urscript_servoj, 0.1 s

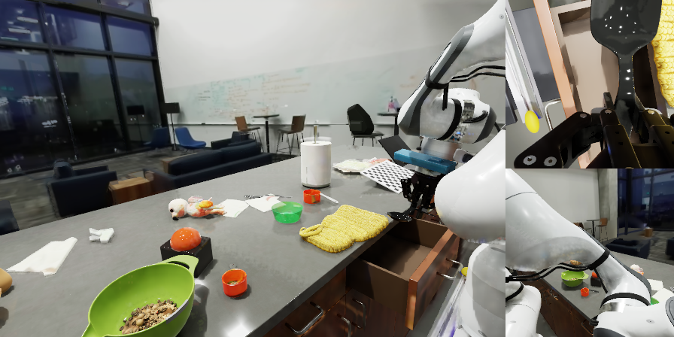R joints -33 -18 -30 -158 7 139 38, 210 -304 81, 18 15 -97, 95 -28 14, 19. Camera 15 488 410, 73 -64 -23, -67 -74 -7
servoj([-0.5780, -0.3227, -0.5304, -2.7568, 0.1152, 2.4218, 0.6717])
rq_move(198)

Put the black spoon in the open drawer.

servoj([-0.4882, -0.0456, -0.5869, -2.7043, 0.3746, 2.5585, 0.4839])
rq_move(255)
